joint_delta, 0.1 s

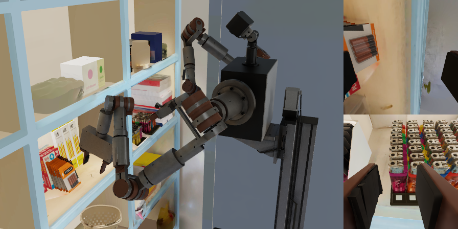R joints -143 -94 145 -122 60 77 141, 489 -187 102, 81 7 -58, 9 -100 0, 29. L joints 43 66 -70 -114 -39 130 45, 459 439 120, 31 -2 -95, -95 3 -31, 72. Camera -332 1594 830, 35 -87 -34, -93 -37 0

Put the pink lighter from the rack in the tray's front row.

R496499493506494496495499
